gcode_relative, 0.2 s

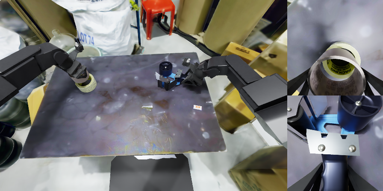R 605 -200 44, 21 50 -84, 92 -39 0, 40. L 635 347 109, 24 -7 -97, -55 -83 -7, 83. Base. Camera 212 24 613, 48 0 -88, -4 -100 -2

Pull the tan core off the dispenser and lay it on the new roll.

T1 G91 G1 X5.1 Y2.1 Z-3.3 A0.4 B-0.9 C0.1 S0.0
T2 G91 G1 X0.1 Y-6.1 Z-6.8 A0.6 B-0.4 C-0.7 S72.4
